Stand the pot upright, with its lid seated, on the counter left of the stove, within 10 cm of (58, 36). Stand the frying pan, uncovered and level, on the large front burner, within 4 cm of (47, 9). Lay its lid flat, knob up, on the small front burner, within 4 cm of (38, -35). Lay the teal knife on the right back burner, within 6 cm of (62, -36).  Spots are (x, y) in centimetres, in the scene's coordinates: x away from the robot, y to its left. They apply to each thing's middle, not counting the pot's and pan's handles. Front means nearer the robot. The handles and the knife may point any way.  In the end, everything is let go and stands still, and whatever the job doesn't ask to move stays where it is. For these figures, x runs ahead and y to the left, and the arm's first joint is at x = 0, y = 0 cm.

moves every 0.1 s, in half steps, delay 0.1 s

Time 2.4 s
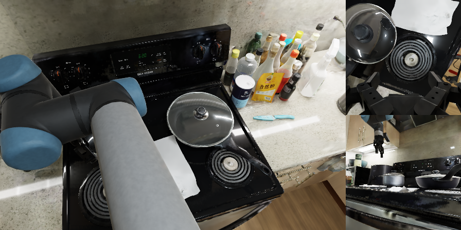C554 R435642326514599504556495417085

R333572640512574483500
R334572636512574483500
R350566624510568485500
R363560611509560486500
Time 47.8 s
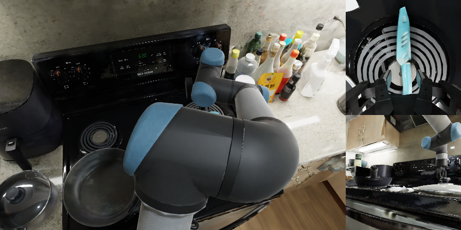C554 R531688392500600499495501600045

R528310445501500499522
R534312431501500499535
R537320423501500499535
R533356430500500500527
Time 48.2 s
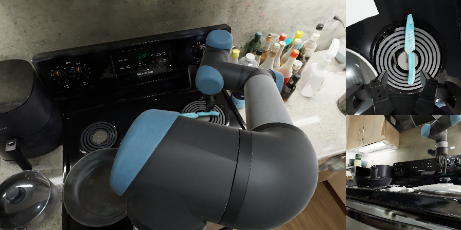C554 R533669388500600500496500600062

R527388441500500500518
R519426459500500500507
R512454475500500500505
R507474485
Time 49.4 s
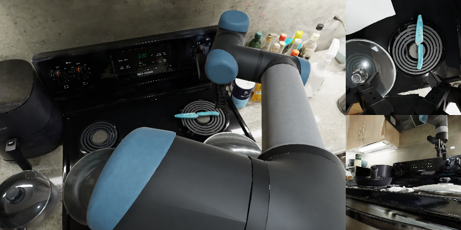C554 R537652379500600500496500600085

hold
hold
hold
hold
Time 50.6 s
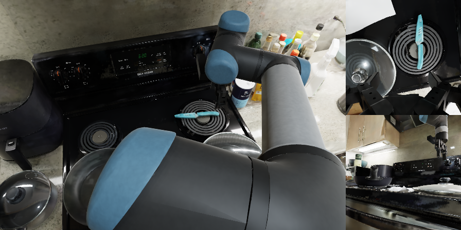C554 R537652379500600500496500600085

done
